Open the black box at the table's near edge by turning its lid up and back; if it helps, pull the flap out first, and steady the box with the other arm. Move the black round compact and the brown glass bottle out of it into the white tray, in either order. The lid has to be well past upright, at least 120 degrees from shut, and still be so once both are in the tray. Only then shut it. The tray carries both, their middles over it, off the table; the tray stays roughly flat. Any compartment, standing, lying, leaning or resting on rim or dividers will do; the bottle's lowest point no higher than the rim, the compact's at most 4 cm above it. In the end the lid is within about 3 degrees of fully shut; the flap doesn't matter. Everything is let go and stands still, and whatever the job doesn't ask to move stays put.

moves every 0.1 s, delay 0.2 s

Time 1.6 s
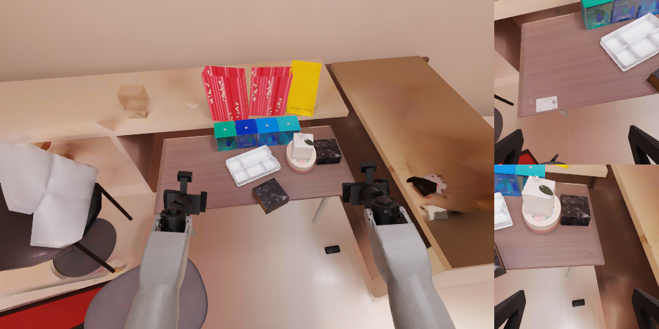C553 R592681361513559580599483497089e579652210 L445687359496564577599512495089e449652209 E500553

B520506500
B520506500
B520506500
B519506500
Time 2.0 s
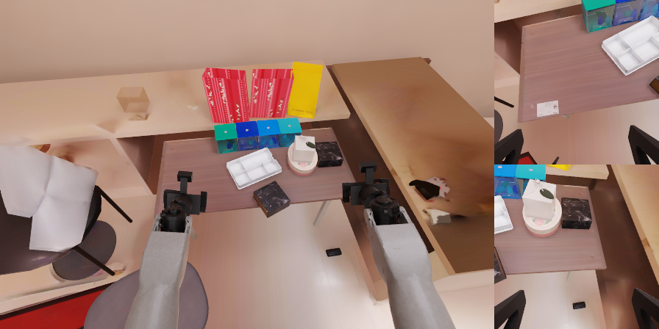C553 R593682364512559580599483498089e581653212 L446688360495564577599512496089e452654210 E500553

B519505500
B519505500
B519505500
B519506500
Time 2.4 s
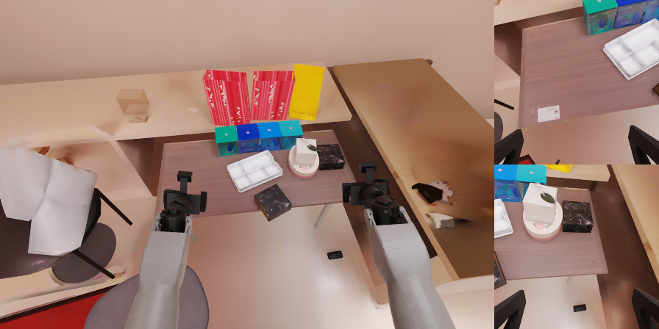C552 R592678364512559580599483497089e579650212 L445684361496564577599512495089e449650211 E500553

B520506500
B520506500
B520506500
B520506500
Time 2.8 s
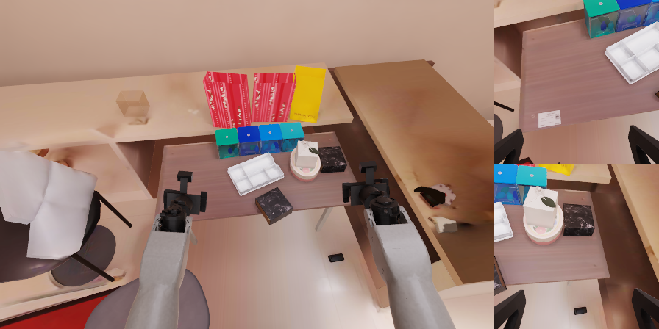C553 R592677364511559580599483498089e581649212 L445683360495564577599512497089e452649209 E500553

B519506500
B519506500
B519506500
B519506500
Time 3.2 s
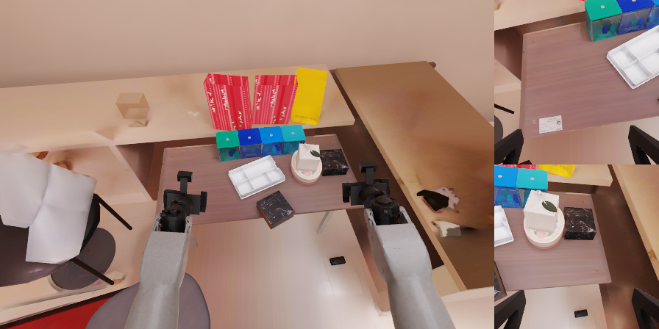C553 R593679367512559580599483498089e582650215 L446685363495564577599512497089e452650213 E500553

B519506500
B519506500
B519506500
B520506500
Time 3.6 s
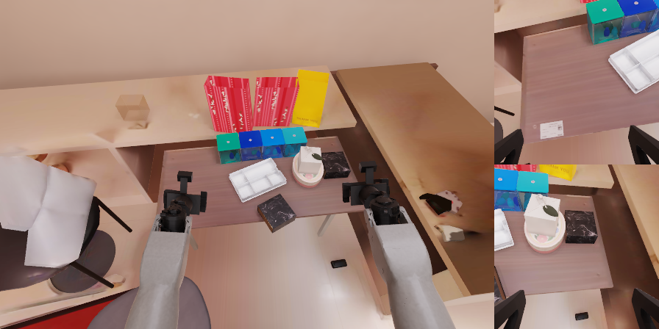C553 R594681364511559580599483498089e583652212 L447687360495564577599512497089e453653210 E500553

B520506500
B520506500
B520506500
B519506500
